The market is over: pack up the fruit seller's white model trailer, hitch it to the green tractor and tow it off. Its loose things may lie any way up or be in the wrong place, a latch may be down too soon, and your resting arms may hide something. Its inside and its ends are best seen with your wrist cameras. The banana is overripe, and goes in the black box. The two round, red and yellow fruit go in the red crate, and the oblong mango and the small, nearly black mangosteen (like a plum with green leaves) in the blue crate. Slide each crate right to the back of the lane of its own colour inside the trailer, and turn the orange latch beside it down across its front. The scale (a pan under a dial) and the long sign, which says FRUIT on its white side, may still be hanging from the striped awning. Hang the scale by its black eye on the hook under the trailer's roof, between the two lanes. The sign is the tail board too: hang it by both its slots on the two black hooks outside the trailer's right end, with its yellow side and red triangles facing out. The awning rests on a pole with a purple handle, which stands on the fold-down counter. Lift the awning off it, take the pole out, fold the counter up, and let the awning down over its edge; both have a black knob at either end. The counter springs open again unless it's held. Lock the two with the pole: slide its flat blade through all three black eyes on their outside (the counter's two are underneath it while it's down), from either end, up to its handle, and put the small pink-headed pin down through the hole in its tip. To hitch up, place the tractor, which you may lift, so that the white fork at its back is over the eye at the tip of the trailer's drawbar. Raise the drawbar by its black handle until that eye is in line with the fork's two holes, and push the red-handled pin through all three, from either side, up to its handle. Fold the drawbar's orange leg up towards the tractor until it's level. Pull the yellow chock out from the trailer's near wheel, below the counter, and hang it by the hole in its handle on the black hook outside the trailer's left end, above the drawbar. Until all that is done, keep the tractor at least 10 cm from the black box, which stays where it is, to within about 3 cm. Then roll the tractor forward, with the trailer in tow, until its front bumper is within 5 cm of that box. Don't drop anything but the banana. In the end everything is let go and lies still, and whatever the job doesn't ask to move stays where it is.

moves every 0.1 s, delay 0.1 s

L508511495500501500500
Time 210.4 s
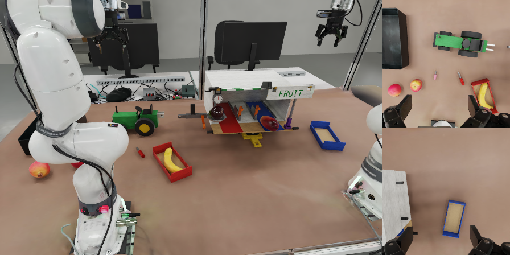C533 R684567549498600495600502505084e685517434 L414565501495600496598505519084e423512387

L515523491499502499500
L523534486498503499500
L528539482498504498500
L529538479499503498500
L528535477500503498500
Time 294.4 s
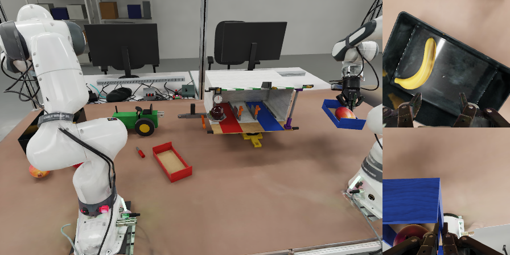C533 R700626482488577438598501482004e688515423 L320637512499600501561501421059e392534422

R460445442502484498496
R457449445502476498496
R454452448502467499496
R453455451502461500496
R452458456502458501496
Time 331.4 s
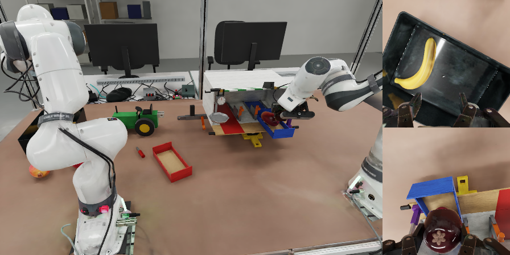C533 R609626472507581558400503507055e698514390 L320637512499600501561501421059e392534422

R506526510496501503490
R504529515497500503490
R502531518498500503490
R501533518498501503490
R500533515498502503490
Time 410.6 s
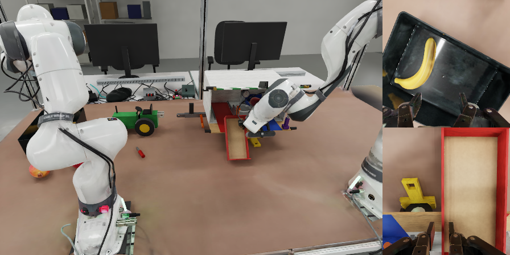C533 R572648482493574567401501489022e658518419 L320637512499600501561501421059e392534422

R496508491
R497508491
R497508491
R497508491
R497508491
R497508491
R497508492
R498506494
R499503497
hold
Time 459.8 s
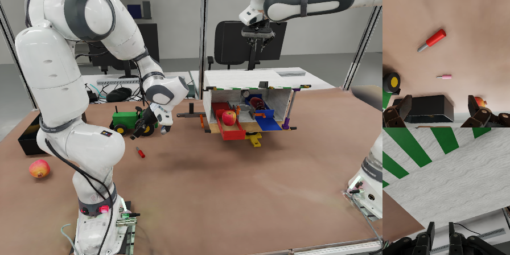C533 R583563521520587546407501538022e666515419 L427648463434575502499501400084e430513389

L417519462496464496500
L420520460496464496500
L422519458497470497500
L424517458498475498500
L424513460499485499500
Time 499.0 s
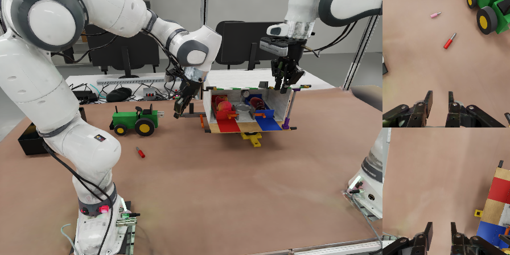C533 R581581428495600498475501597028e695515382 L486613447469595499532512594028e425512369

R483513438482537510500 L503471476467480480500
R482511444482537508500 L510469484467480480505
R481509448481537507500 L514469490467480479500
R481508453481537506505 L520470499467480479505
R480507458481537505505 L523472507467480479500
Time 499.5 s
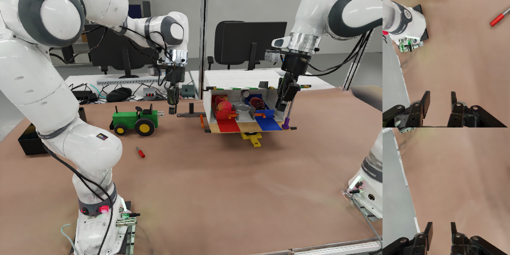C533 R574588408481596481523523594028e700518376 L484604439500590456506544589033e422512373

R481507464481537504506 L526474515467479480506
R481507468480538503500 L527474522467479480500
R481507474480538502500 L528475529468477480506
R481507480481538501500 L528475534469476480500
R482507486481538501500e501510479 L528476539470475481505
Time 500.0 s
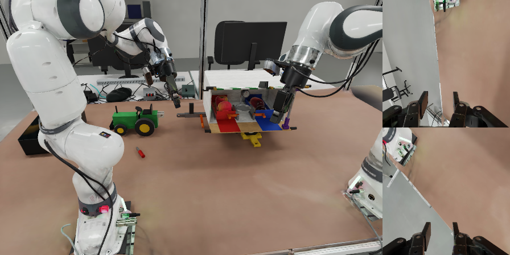C533 R568594398466589471563545563034e701520372 L491598445539561431493576564042e425513388

R482506490481538501500 L527477542470474481500
R484507496481538500500 L525478545472473481506
R485507500481538500500 L523480546473473482500
R486508504482538500500 L520483543477475484505
R487508507482537500500 L518485537480478485500
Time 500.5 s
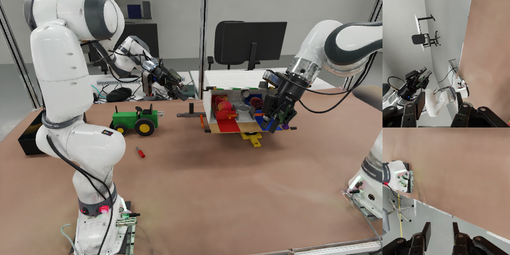C533 R563600398452583470584553512034e700522367 L498593461575525438492595529048e427516402

R489509511482537500505 L520488541486484488500
R490509513482538500505 L522490548490488490500
R492510517482538501506 L526496558495494493505
R494510520482538501500 L530502567498498495505
R497511524482538501500 L529505563500501496505
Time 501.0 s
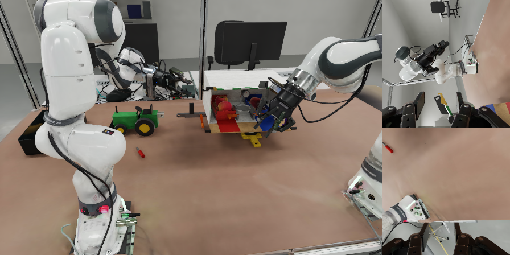C533 R561608407440578480577548458040e699523364 L504593476586510451496599514055e428521412

R498511526483538501500 L529506555501502496500
R497505516488526502500 L523503537501503496500
R495498503493514502500 L517497523501502496500
R492491494496505503500 L512492512501502496500
R490488490498502503500 L510487507501502496500
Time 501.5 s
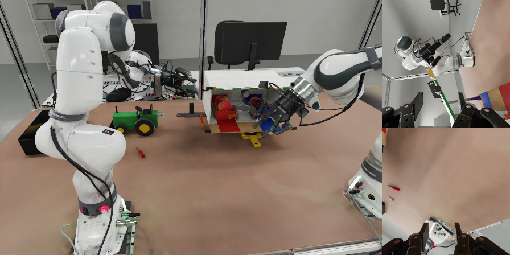C533 R563614416436576490558540429040e697524362 L509598489586511450496599514055e431528423

R490488489498500503500 L510486505501502496500
R490488488498500503500 L510487504501502496500
R490488488499500503500 L509487503501502496500
R490488488499500503500 L509488503501502496500
R490488488499499503500 L509488503501502496500
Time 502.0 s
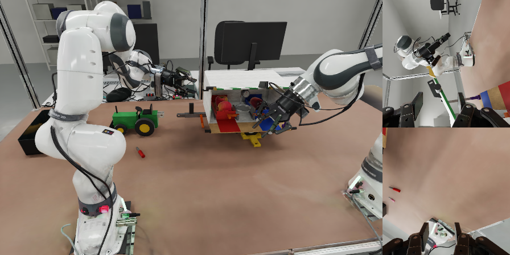C533 R563614417436576491558540429040e697524362 L509597489586511450495599514055e431528423

R490488488499499503500 L509488503501502496500
R490488488499499503500 L509488503501502496500
R490488488499499503500 L509488503501502496500
R490488488499499503500 L509490503501502496500
R490488488499499503500 L506494503501501497500
R491489489499499503500 L504499502
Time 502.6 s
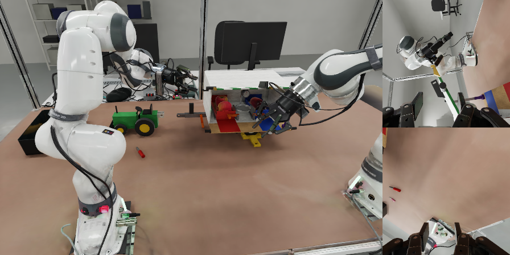C533 R562613416435575491557541429040e697524362 L511594489586509449498599515055e431528423

R493492492 L502501502
R496495495
R498498497
R498499498
R498499498
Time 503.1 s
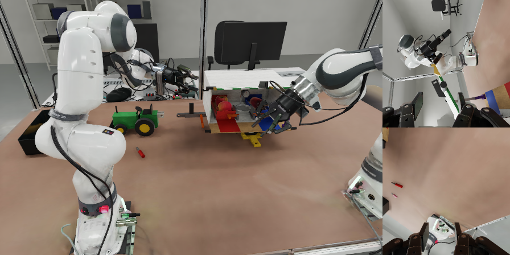C533 R561611414434574491557542429040e698525361 L511594490586509450499599515055e431528424

R498499498
R498499498
R498499498
R498499497
R499499497
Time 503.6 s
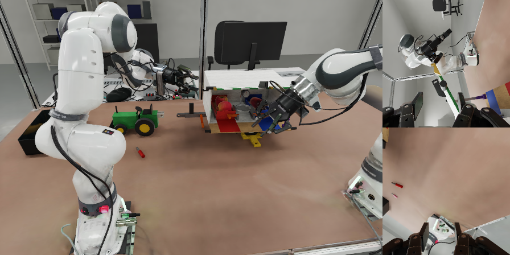C533 R561611414434574491557542429040e697525360 L511595490586508449499599514055e432529424

R499499497
R499500498
R499499498
R503508512494511500500
R507516527489523500500
R514524541487533500500
R519530549487538499500
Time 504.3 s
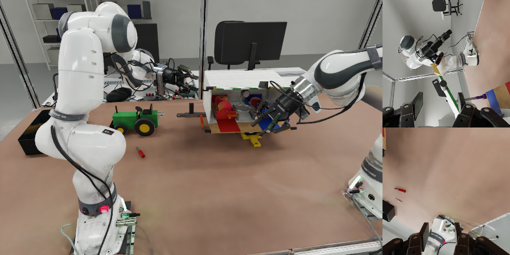C533 R562613420431573496542535416040e696526359 L511595490586508449500599515055e432529425

R523531550487539500500
R525531549487540500500
R527531549487540501505
R529532548488540502505
R533532548488540502506
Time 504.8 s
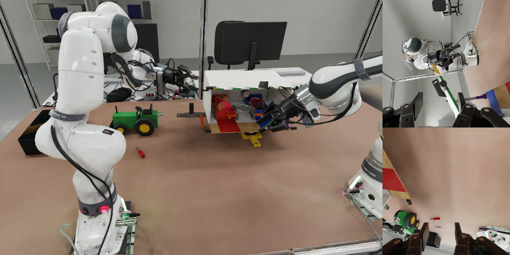C533 R572621440433571522491522403045e690527357 L511595490586508449500599515055e432529425

R536532548489540502500e465482528
R541531547490540502500
R545530546490540502500
R549527546492541503500
R552523546493541504500
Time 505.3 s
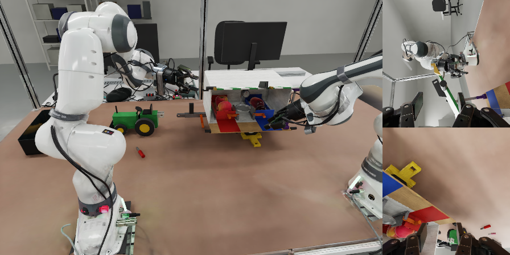C533 R590630459448570549440510421046e679526358 L511595490586508449500599515055e432529425

R555518543496541505500
R557514541499541505500
R556508537503539505500
R554503534506537505500
R546497530508532505505
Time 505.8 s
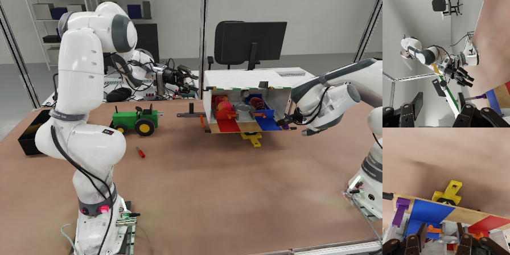C533 R614637475476569568407504463046e663530358 L511595490586508449500599515055e432529425

R540493527509528504505
R529491521508521503505
R521491516507516502500
R510492509505510501500
R503492504504505501500
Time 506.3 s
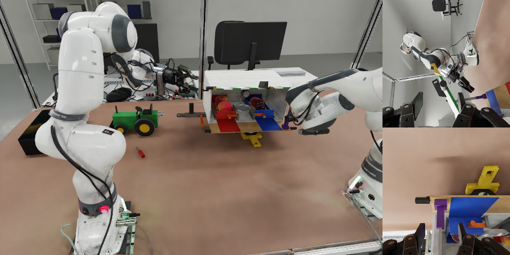C533 R628638483495563577400501492052e652536356 L511595490586508449500599515055e432529424

R497493500503502500500
R496493499
R495493498
R495493499
R495493499
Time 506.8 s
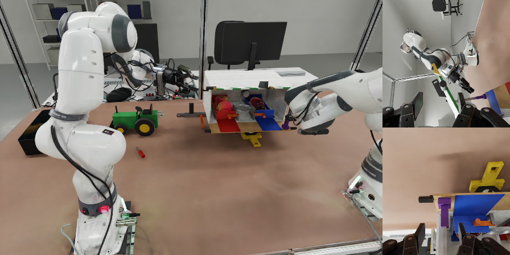C533 R628637483496563578400501494052e650537355 L511595490586508449500599515055e432529424

R496493499
R496493499
R496493499
R496493499
R496493499
R496494499
R496496499
R498498499
R499499498
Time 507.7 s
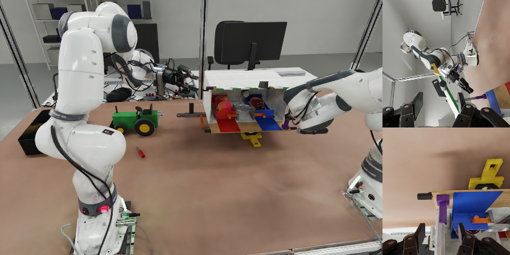C533 R627636483496561579400501494052e650538355 L511595490586508449500599515055e432529424

hold
hold
R500500498
R500500498
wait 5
R502500500
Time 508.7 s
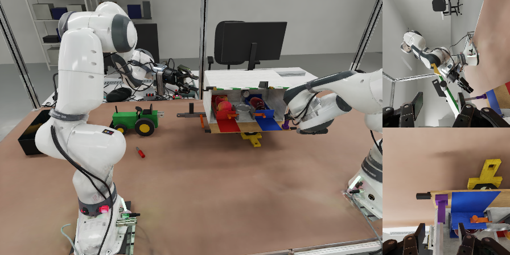C533 R626636483496561579400502494052e649539355 L511595490586508449500599515055e432528424

R502500501
R502506507 L506501496
R502511513 L513501492
R501517520 L519502489
R501521526 L524502489
R500520528 L526503489
R498518528500501501500 L526503489
R495512521 L525502490
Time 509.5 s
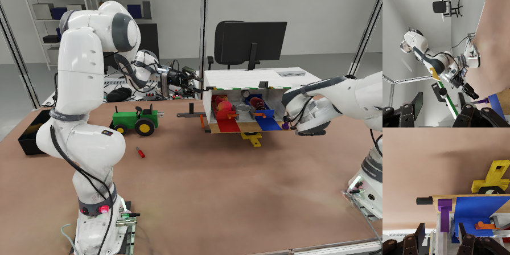C533 R628642489497562579400503494052e643543355 L518595484585508448500599515055e434527422

R494508513 L523502491
R493505507 L516501495
R492504503 L510501499
R493504503 L506500502
R493504503 L504500503
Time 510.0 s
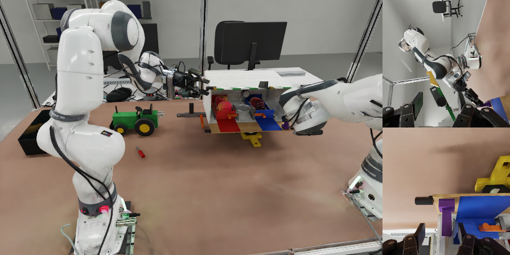C533 R629643491498561579400503495052e638546356 L523596481585508448500599515055e435526421

R493504503 L504500504
R493504503 L504500504
R494504503 L504500504
R494504503 L504500503
R495503503 L504500503
R496503503 L503500502
R496503503 L503499502
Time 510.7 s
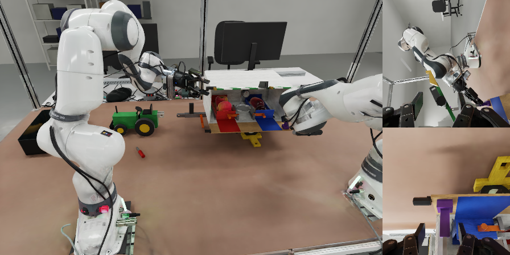C533 R628643491497561579400503494052e638546356 L523596481585508448499599515055e435526420

R497503503 L502499502
R497503503 L502499502
R497502503 L501499502
R498502503 L501499502
R498502503 L501499502
R498502502 L501499502
R498502502
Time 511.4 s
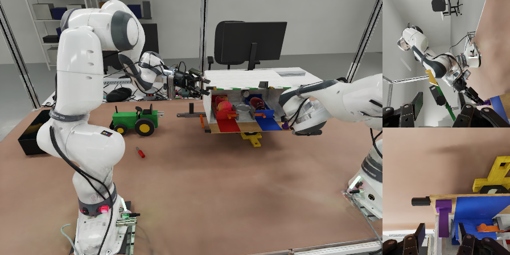C533 R627643492497562579400502494052e638546356 L524596482586508449499599515055e435526420

R498502502
R498502502
R498502502
R499501502
R499501502
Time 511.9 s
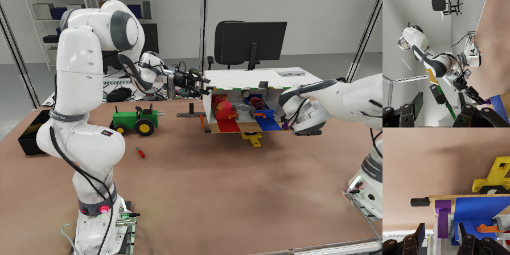C533 R627644492496562578400502494052e638546357 L524596482586508449500599515055e435526420

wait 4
R500497500
R500494500
R500494500
R500494500
R500495500
R500495500
R500495500
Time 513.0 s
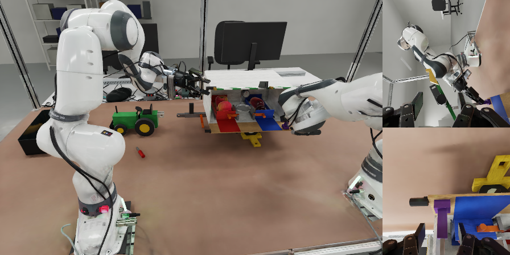C533 R627644492496562579400501494052e637546357 L524596482586508449500599515055e435526420

R500496499
R500496499
R500497499
R500497499
R501497499
R501497499
R501497499
R501497499
R501497499
R501497499
R500497498
R500498498
R500499497
R501500497
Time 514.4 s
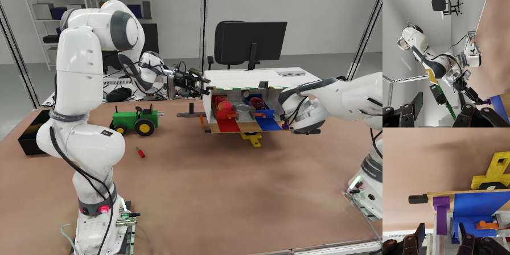C533 R627643493496561579400500495052e637546357 L524596482586508449500599515055e435526420

R502500498
R502500498
R502500498
R502500498
R502500498
R502500498
R501501498
R501502498
R501502498
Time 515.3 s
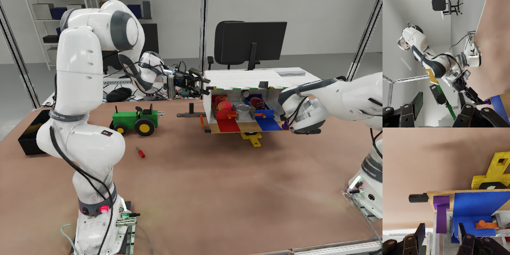C533 R627642493496561579400501494052e638546357 L524596482586508449500599515055e435526420

R502502498
R502502498
R502502498
R502502498
R502502498
R502502498
R501502498
R500502498
R500502498
R500502498
R500502498
R500502499
R500502499
R500502499
R500502499
R500502499
R500502499
R500502499
R500502499
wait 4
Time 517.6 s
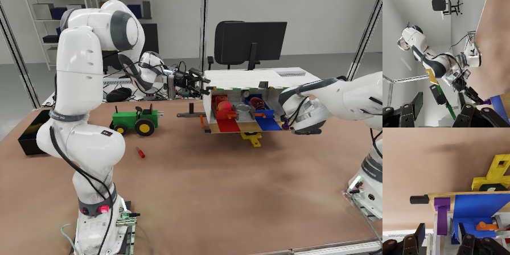C533 R627643492496562578400501494052e638545357 L524596482586508449500599515055e435526420

hold
hold
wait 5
R500499501500500500460 L500500500499500500464
R500499501500500500460 L500500500499500500464
R500500500500500500460 L500500500500500500465
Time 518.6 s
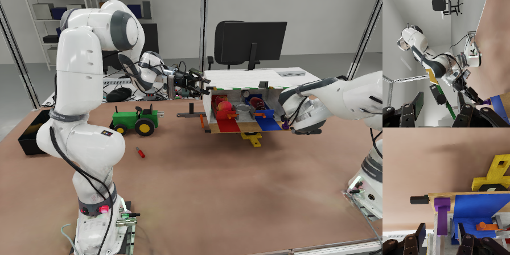C533 R627642492496562578400501494036e638545357 L524596482586508449499599515038e435526420

R500500500500500500465 L500500500500500500480
R500501500500500500479 L500500500500500500495
R500501500500500500484
R500501500500500500484
R500501500500500500484
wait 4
L499495503494500500500
L499489506488500499500
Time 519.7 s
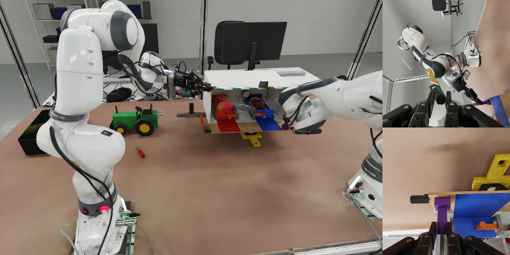C533 R627642492496562578400501494016e638545357 L524596482586508449499599514018e435526421

L499486508485500498500
L498484510484501497500
L498485510486502496500
L497486510488502495500
L497485511487502495500
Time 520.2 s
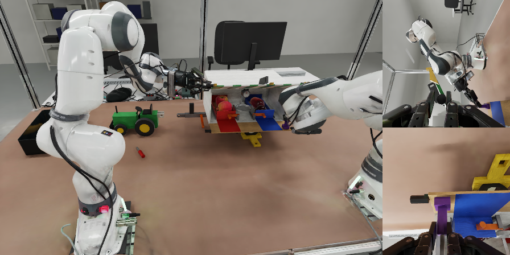C533 R627642492496562578400501494016e638545357 L524593484587501450497600497019e435527422

L497484513486502495500
L497485513487502495500
L497486513489502495500
L497485516487502495500
L496484519484502495500
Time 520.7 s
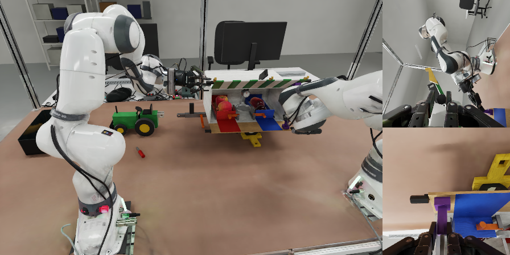C533 R627642492496562578400501494016e638545357 L524590486587493451498598482019e435530425

L496484521483502495500
L496486521483502494500
L497490516488502495500
L497493512493501495500
L497495509497501496500
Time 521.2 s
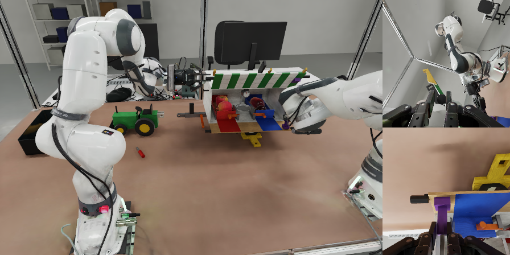C533 R627642492496562578400501494016e638545357 L524586491587483453499594465019e435532428

L497495507498501496500
R499498499 L497495507499501496500
R499497499 L497495507499501496500
R499495500 L497495507499501496500
R499493500 L497495507499501496500
R499493500 L497496506499501496500
R499493500 L497496505499501497500
R499493500 L497498504
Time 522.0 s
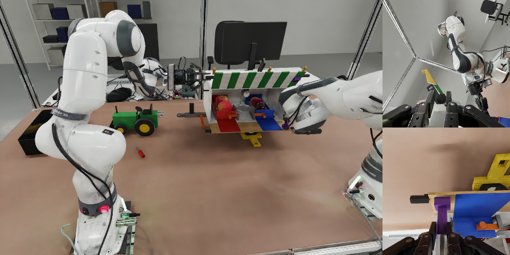C533 R627642492496562578400501494016e638545357 L524586492586481453501593464019e434533429

R499493500 L498498502
R499493499 L498499502
R499493499 L498499501
R499494499 L498499501
R499496499 L498499501
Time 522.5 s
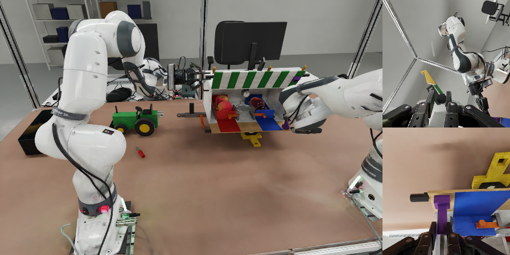C533 R627641492496562578400501495016e639544358 L524585492586481453501593464019e434534430

R499497499 L498499501
R499497499 L498499501
R499497499 L498499501
R499497499 L498499500
R499497499
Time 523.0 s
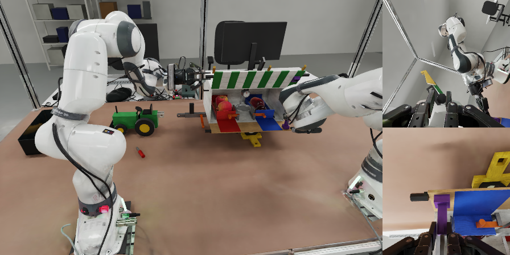C533 R627641492496562579400501495016e639544358 L524585493586480453502593464019e434534430

hold
hold
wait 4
R499498500
R499495500
R499492500
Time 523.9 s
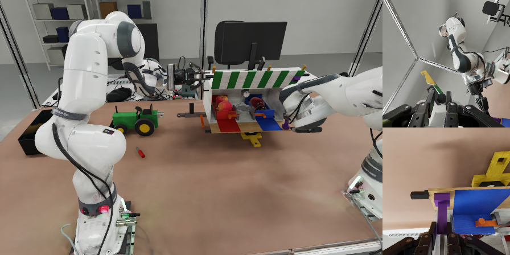C533 R627640492496562579400502494016e640542358 L523585493586480453502593464019e434534431

R499491500
R500491500
R501491500
R503494500
R504498500
